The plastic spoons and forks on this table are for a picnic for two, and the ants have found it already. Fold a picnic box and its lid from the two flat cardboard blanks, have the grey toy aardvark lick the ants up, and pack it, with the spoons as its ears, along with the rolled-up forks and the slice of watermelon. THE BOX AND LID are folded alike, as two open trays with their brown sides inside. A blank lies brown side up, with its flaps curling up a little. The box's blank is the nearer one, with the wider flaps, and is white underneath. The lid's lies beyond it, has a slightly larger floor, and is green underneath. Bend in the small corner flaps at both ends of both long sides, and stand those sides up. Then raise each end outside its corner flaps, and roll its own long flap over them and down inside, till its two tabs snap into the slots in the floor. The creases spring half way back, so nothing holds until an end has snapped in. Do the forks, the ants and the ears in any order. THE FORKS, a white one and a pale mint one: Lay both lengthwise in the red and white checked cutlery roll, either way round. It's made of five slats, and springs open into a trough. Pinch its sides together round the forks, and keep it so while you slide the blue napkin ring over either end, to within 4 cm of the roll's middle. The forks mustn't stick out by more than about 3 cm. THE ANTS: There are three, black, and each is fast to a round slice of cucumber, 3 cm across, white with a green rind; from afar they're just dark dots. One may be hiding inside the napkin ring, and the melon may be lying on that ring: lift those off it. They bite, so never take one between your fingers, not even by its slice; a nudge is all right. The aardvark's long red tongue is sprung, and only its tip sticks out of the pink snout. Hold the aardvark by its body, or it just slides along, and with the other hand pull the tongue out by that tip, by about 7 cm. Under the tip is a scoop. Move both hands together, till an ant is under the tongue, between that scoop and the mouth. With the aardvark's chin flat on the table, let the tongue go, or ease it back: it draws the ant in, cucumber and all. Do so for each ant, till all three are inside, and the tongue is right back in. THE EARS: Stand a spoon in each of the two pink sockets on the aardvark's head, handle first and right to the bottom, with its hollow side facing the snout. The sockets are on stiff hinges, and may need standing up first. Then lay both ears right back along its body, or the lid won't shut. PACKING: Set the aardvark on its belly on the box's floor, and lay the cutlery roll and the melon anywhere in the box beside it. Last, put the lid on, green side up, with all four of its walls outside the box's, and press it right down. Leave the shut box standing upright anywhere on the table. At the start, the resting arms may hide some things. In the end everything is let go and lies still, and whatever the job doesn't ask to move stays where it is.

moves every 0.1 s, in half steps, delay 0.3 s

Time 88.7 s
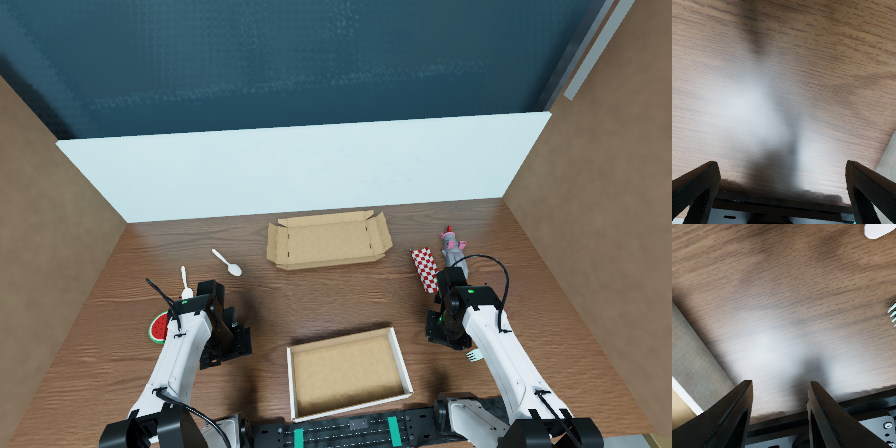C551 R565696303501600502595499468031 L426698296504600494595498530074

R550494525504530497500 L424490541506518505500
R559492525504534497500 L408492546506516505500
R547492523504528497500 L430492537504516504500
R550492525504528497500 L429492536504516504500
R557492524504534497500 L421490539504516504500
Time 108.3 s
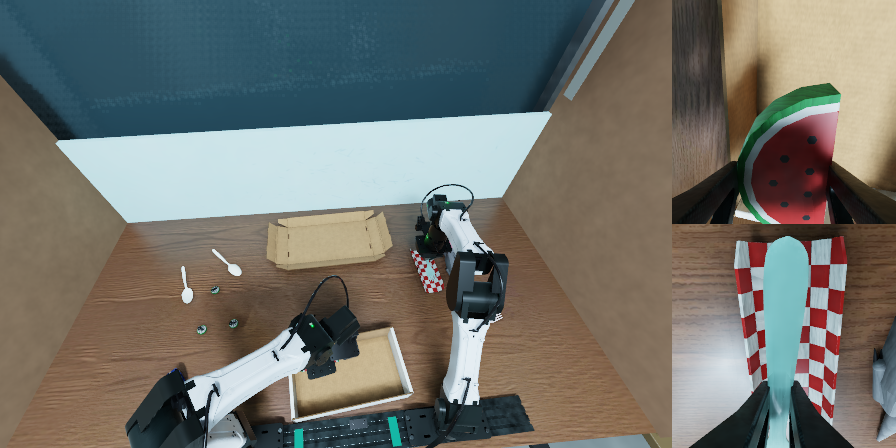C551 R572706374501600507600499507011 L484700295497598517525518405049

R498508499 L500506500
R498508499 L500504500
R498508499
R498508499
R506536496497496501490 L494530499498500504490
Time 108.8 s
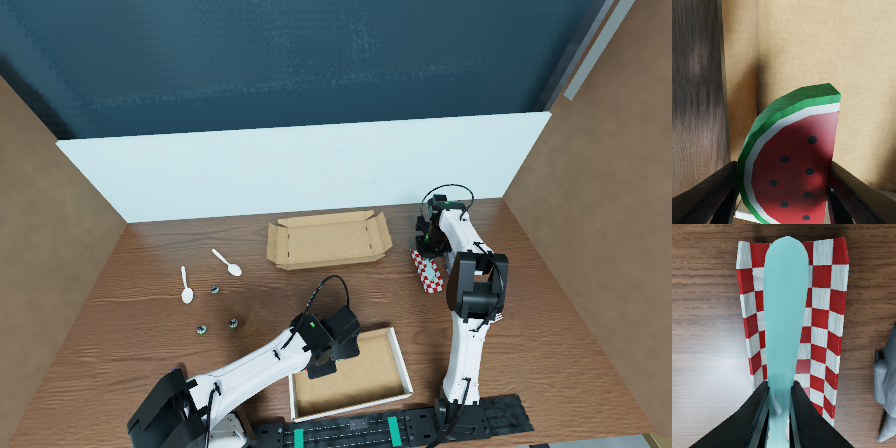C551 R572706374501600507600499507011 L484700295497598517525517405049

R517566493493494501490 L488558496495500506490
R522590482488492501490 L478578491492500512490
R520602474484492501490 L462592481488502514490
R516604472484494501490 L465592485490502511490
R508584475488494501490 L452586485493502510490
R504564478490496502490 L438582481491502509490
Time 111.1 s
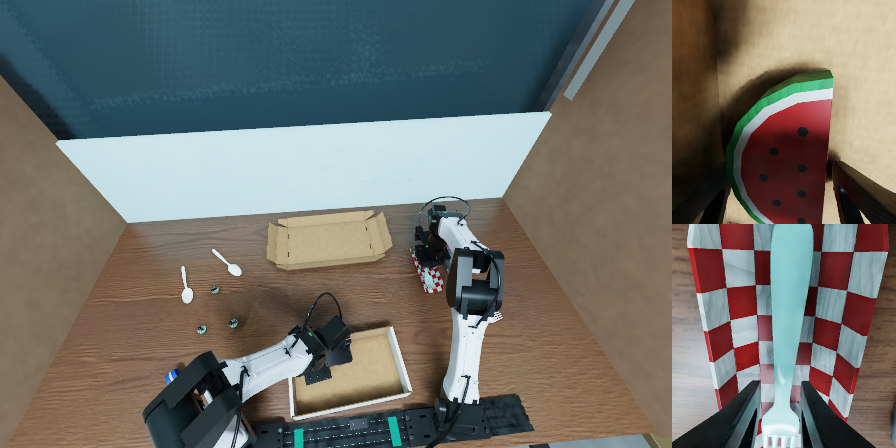C551 R574716372499600501599501511022 L479719295495599515525515404059

R530450466504544497500 L503436495
R534454454504550496500 L500438496
R538460445504552496510 L475460492499492502500
R540464446504552496510 L446488487498484504500
R536472455504544496505 L433510482495480506500
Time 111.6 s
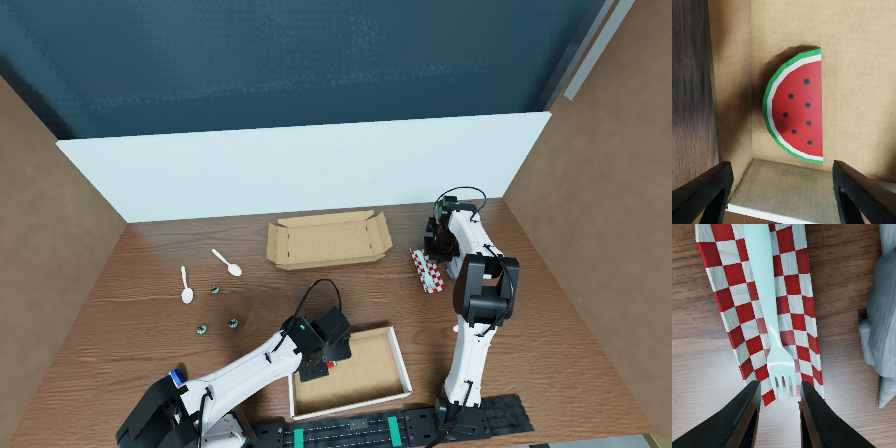C551 R578703366500600503599501487022 L479700295496599517524517404059

R536480449503546495500 L437516487494468508500
R539484444503550495500 L447516489490460511500
R544482435502556492500 L450516489490450511500
R546480434504558493500 L448514488488446510500
R544480433504558493500 L448510488491442509500
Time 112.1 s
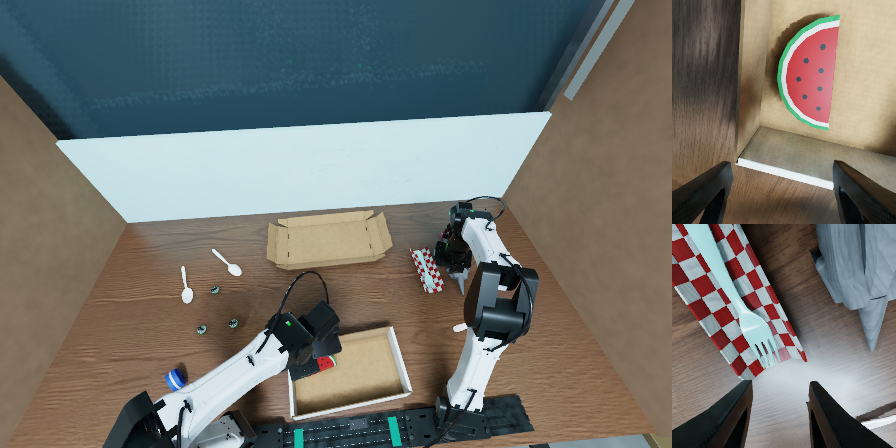C551 R582701357500600504593501463032 L473697295493598516535517408059

R544484433502558492500 L450508489492442507500
R544486433502558492500 L452508489492442507500
R544488433502560492500 L452508489490442506500
R545488431501560494500 L454508489491442505500
R544488433502558492500 L457506488489442504500
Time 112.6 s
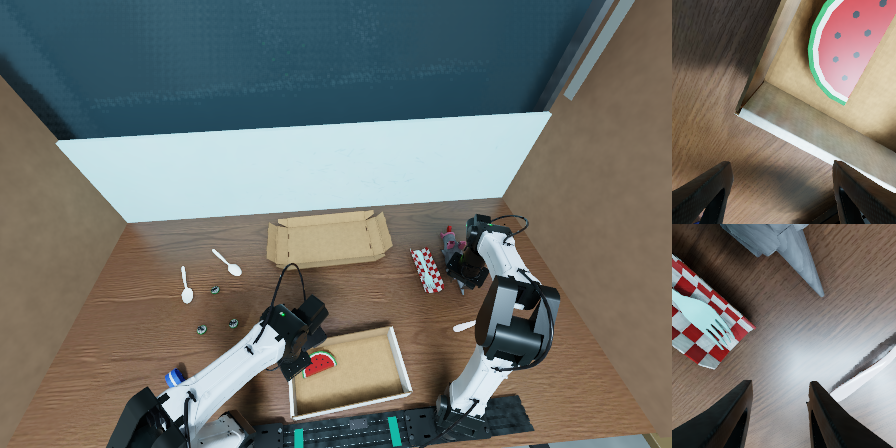C551 R589700345503600503575500434032 L463698294483598506563515424059

R544494433502558492500 L458506486490444502500
R542502434502558492500 L461506485488444501500
R536528440499550493500 L465506485489446499520
R531548446499540493500 L468506484488446496520
R520542459496528494500 L479504488491460496510
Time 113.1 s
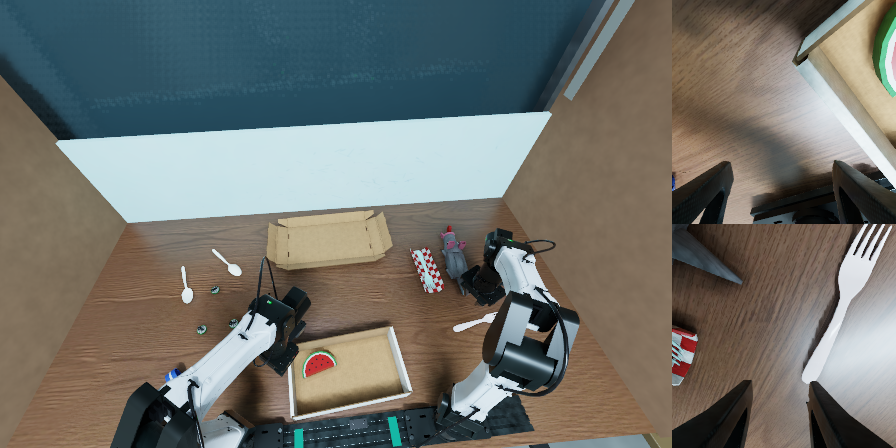C551 R597700332504600501548499412032 L453699293478597495586516451059

R513518469496518496500 L478504487491460496500
R510500485499510493500 L473504487489456495500
R510496489499508493500 L467504486488448496500
R508496488499506493500 L467504486487446494500
R508494488499506493500 L471504486489448495500
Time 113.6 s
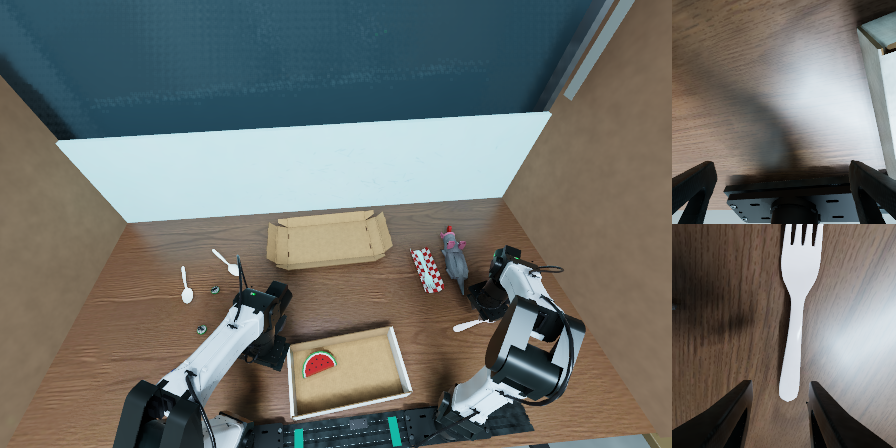C551 R600707325504600500531499405032 L446699292482597484597515479078

R508494488499504493500 L478502487490454493500
R510494489499504493500 L484502488492462494500
R510492489499504493500 L494502490495476493500
R510492489499504493500 L495502491495478493500
R510492489499504493500 L494502490493478492500
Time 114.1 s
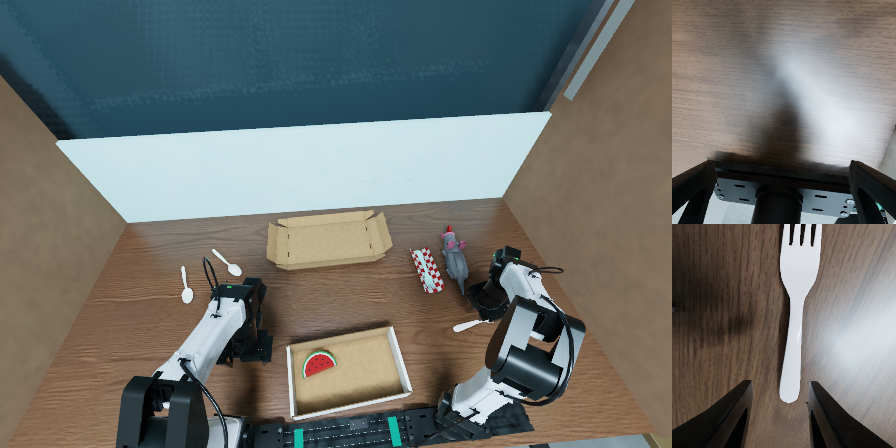C551 R600707325504600500530499404032 L438700291489596474598514511078

R510492489499504493500 L489502490492476494500
R510492489499504493500 L489502490492476494500
R507494490498504495500 L492502489494478495500
R506496492 L498502490496484494500
R503500495 L504502493496490494500
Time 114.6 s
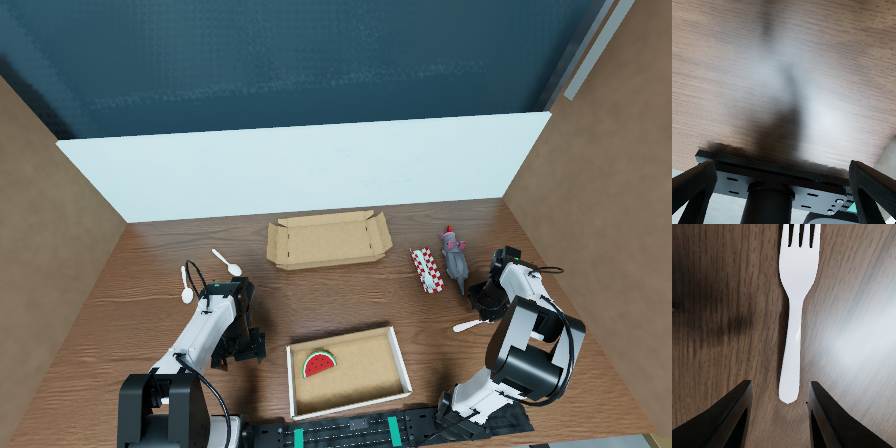C551 R600707325505600500529499404032 L435700291495595471596513525078

R500500496 L506502492496494494500
R500500496 L506502492496496494500
R500500496 L506500492496496496500
R500500496 L506502492496496496500
R500500496 L506502492496496496500
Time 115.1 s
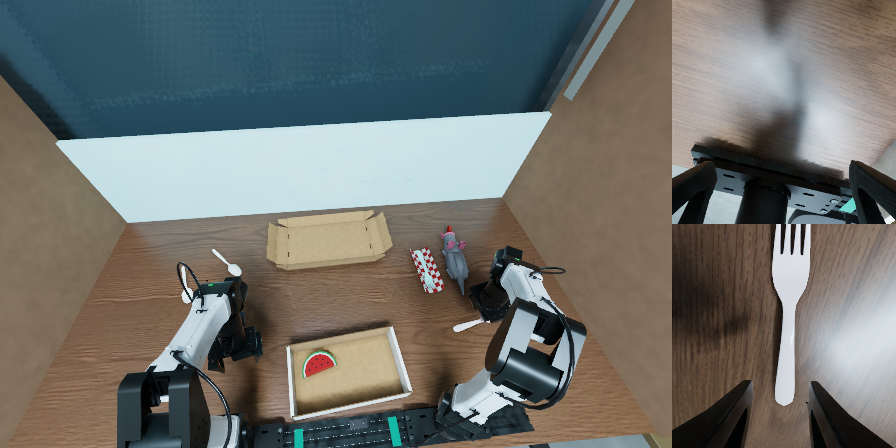C551 R601707325507600500528498404032 L433700290497595470594513531078

L506502492497496496500
L506500492497496496500
L506500492497498496500
L506500492498498495500
L506500492496498494500
L505500494496498494500
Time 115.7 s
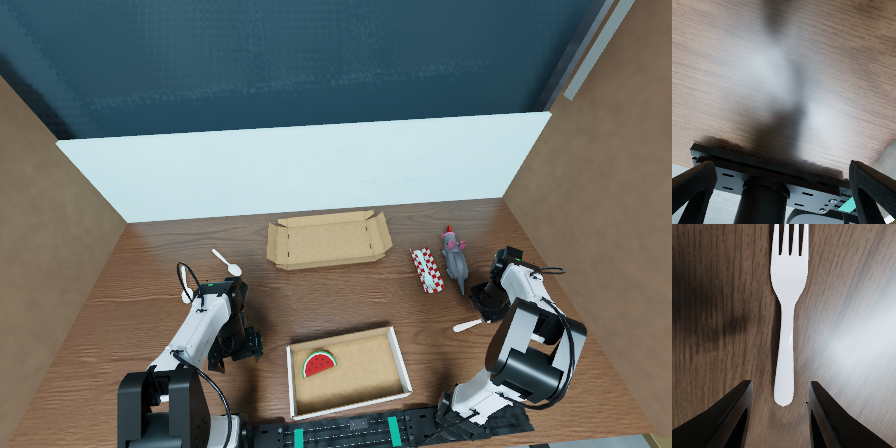C551 R601707324507600500528498404032 L433700290497595470594513532078

L505500494
L505502494
L504502491
L504502491
L504502491
L506502492
L506502492
L504502491
L504502491
L504502491
L504502491
L504502491
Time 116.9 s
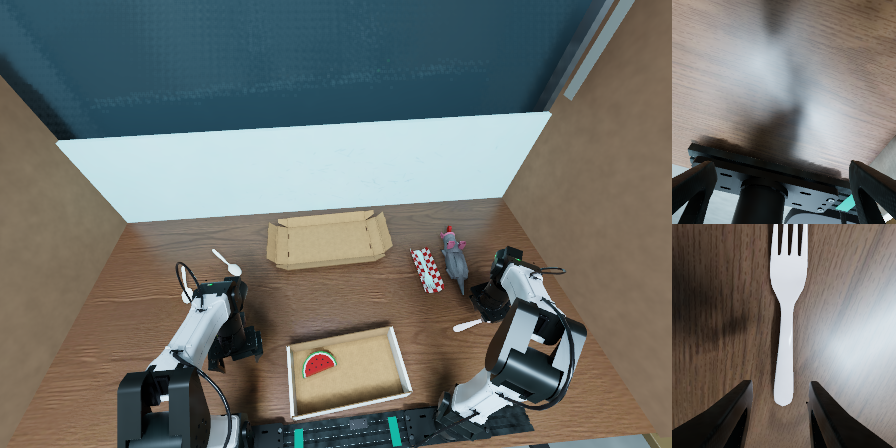C551 R601707324508600500528498404032 L434700291498595470594512533078

L492502489496484496500
L477504488494466495500
L467504490492454494500
L466504492492450494500
L466502497495448493500
L467500499495448493500
L467500499495448491500
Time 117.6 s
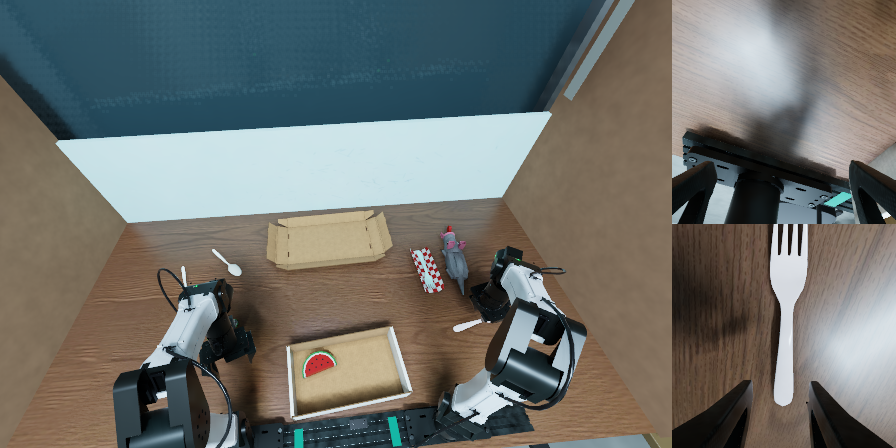C551 R601707324508600500528498404032 L429701289507594466587511548078

L469502500497448492500
L467502499497446492500
L468500502497446492500
L468500502498446490500
L468500502500446491500
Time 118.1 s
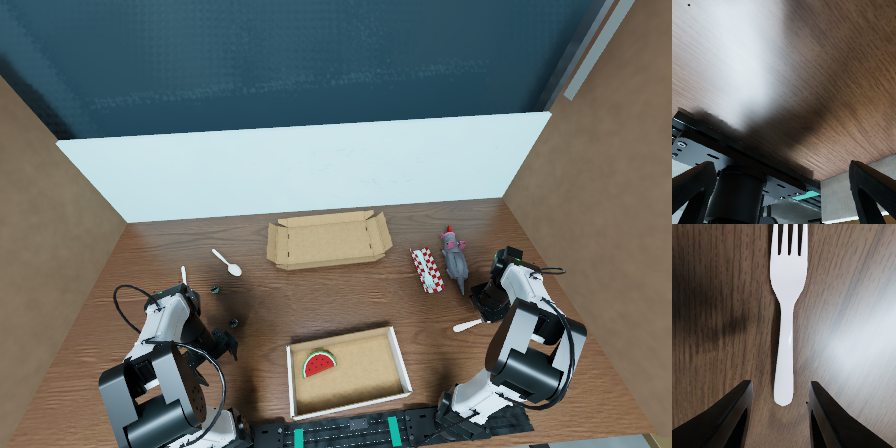C551 R601707324508600500528498404032 L421701287524592469565509576078

L466502501500446491500
L468502502500446491500
L467502504500446491500
L467500504501446489500
L463502506503446490500
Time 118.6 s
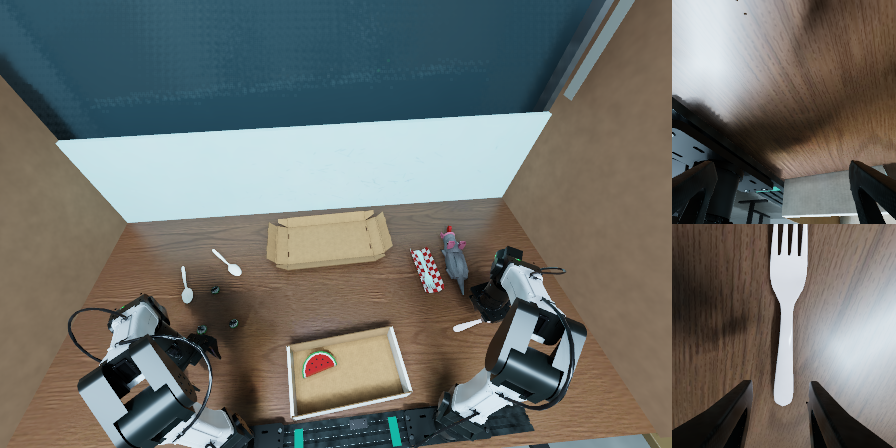C551 R601707324508600500528498404032 L412702286538590479534507594078

L461504507503444490500
L461502507504444491500
L461502507504444491500
L461502507505444494500
L460504509505444494500
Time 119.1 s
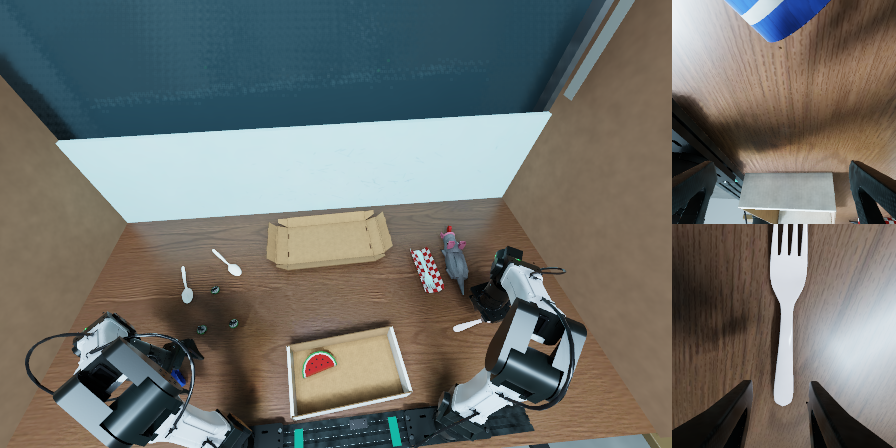C551 R601707324508600500528498404032 L404702285549587495499506600078

L460502509506444492500
L457502510506444492500
L455502509506444492500
L455502509508442493500
L454502506506456492500
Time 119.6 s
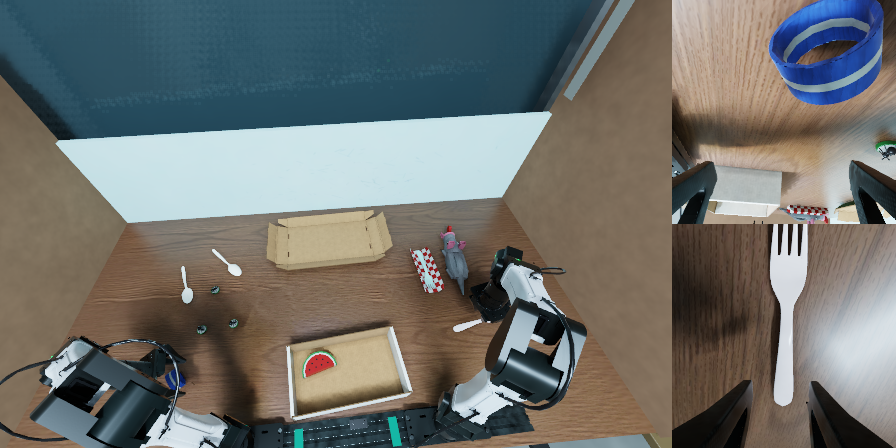C551 R601707324508600500528498404032 L395703284550585518460504592078

L457500506505470494500
L461502507503482495500
L469500505503488495500
L474500503502490496500
L479500501502492496500
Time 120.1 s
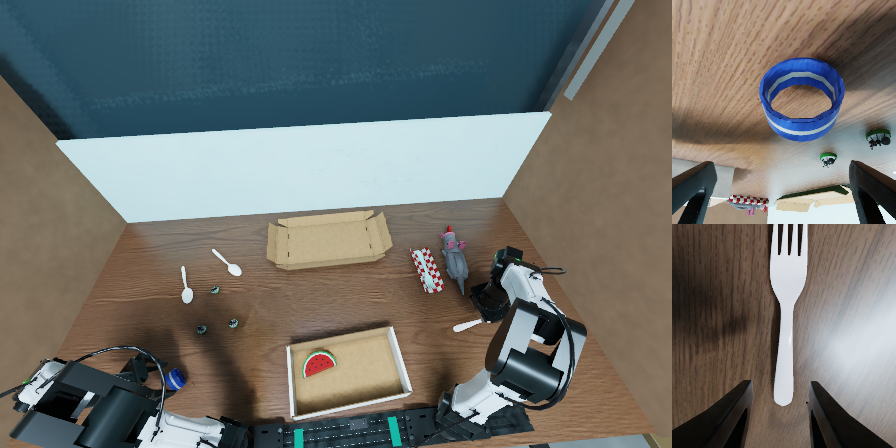C551 R601707324508600500528498404032 L385704284546583533439503579078

L482500500502492496500
L486500502502494496500
L492502503502496496500
L498500504
R498496504 L498494504502496501500
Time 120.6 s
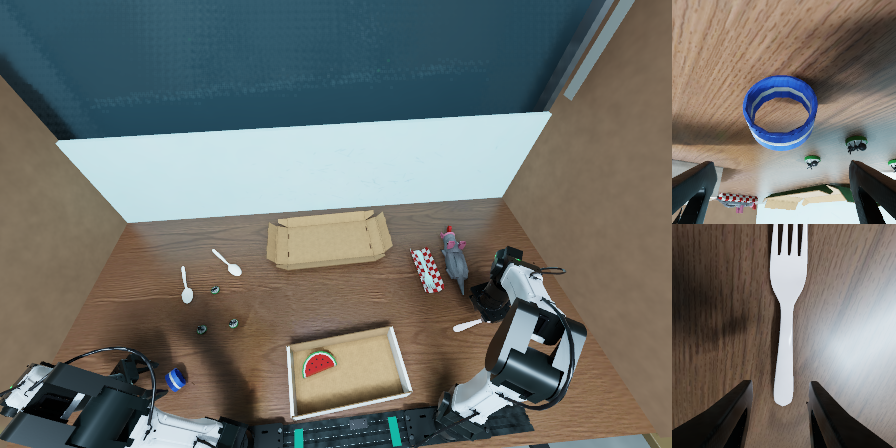C551 R601707324508600500528498404032 L381704284545582535436503577078

R496490507501498498500 L498488504503498504500
R498490508 L498490504
R502490510 L498490504
R502490510 L498490504
R502492510 L498490504
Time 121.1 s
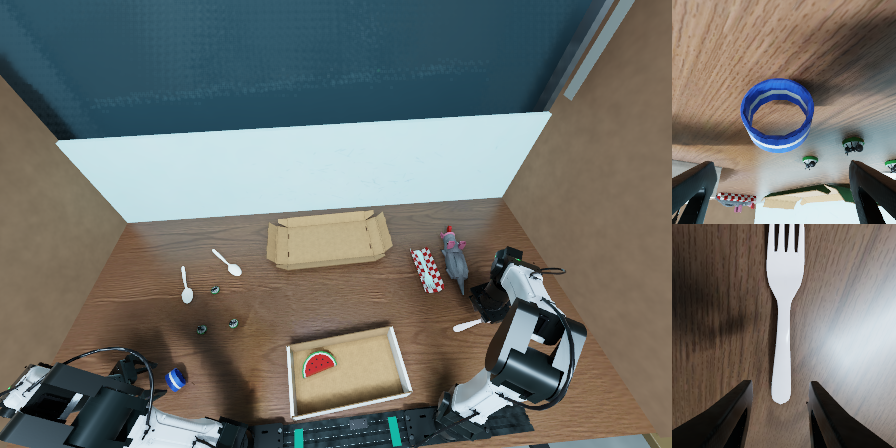C551 R601706324507600499528497404032 L381704284545582535436503577078

R502492510 L498490504
R502492510 L498490504
R502492510 L498492504
R502492510 L499494502
R502492510
R502492510
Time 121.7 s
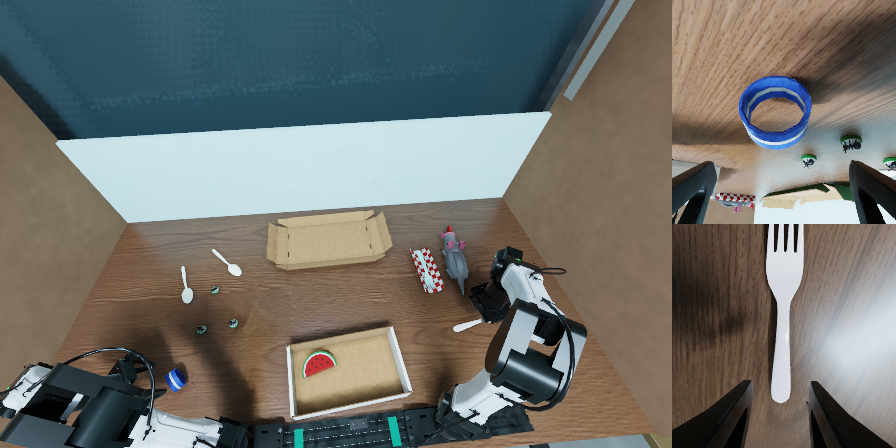C551 R601706324507600499528497404032 L380703284544582536435501576078

R502494510
R502494510
R502496505
R502496505
R500496504
R500496504
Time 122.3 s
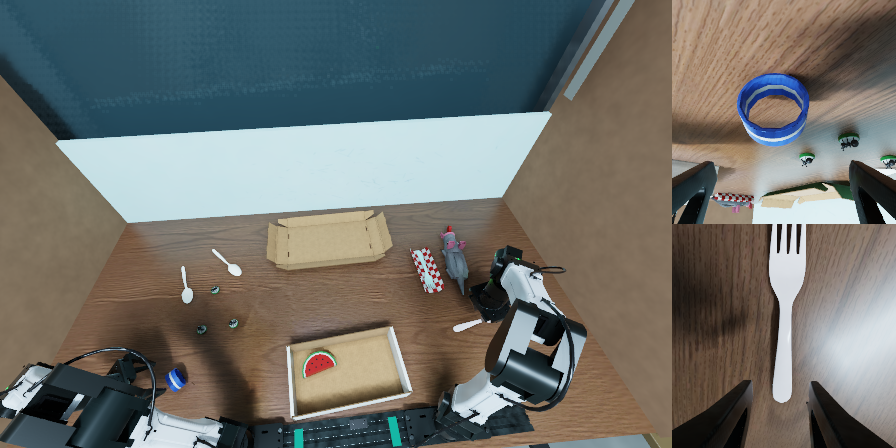C551 R601706324508600499528497404032 L380703284544582536435501576078

R500498504
R502498505
R501498503
R501498503
R501498503
R501498503
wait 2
R501498503
R504526496498502504500 L515520501499500497500
R508556488496502504500 L530540503
R511584478490504506500 L547556503497502492500
R501586467484502510500 L547546501497502487500
R498592463483500512500 L544556506497502487500
R501592471489500508500 L540574509497502487500
R499584470489498508500 L545570509496502485500
R490578466486498511500 L545558504495502482500
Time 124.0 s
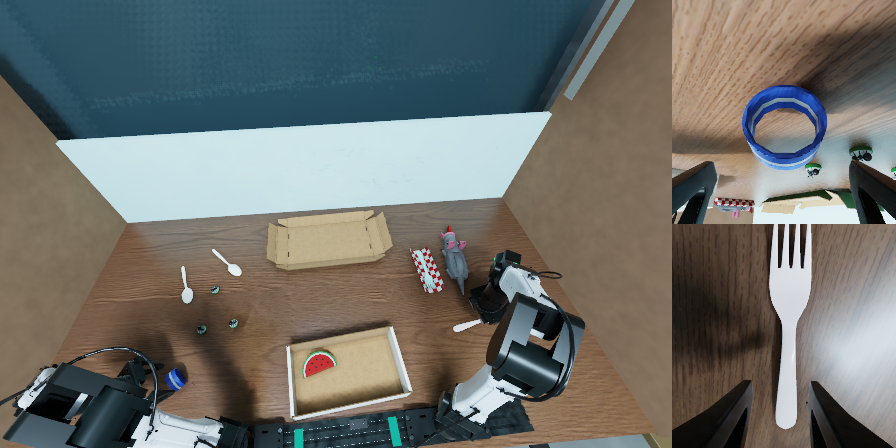C551 R603712325509600501526498404032 L383709284543582536435501576078

R490568471488498510500 L535544502498500486500
R489556472489498508500 L529534501497500487500
R486546469489498508500 L529530501497500487500
R486540469489498508500 L527526500497502487460
R486540469489498508500 L527524500497502487460
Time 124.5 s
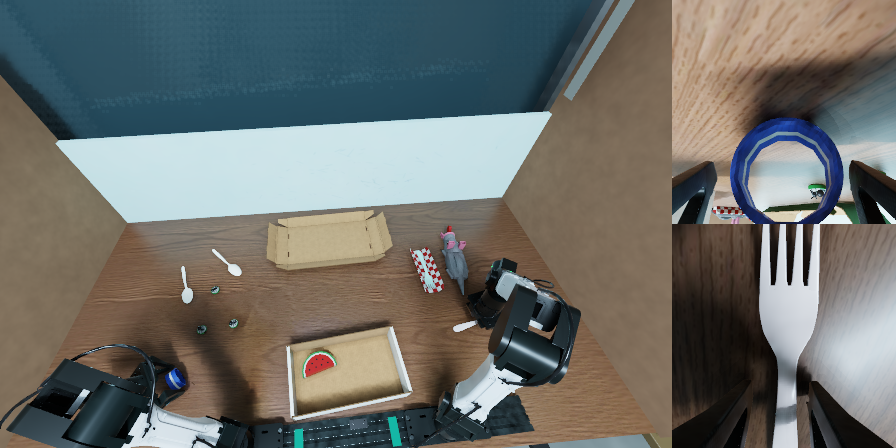C551 R605721325509600500526498404032 L386716286544582536435502576078

R486540469489500508500 L527524500498502490460
R486540469489500508500 L527522500498502490460
R486540469489500508500 L527522500498502490460
R486540469489498508500 L528522498498502490460
R486540469489498508468 L528522498498502490490
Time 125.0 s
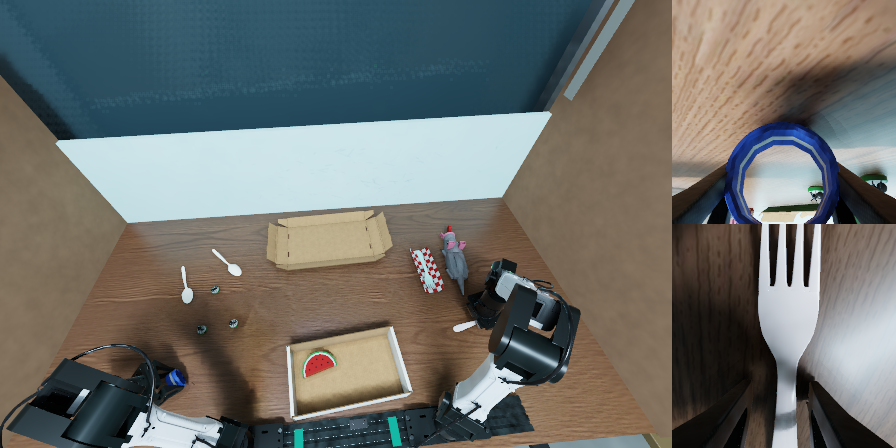C551 R605722325509600500526498404032 L386717286544582536435502576052

R486540469489498508468 L528522498498502490490
R486540464487500509489 L528522498496502489490
R486540464487500509492 L526522497496502489490
R485540463487500509492 L526522497496502489490
R484540465487500509492 L524522496495504491490
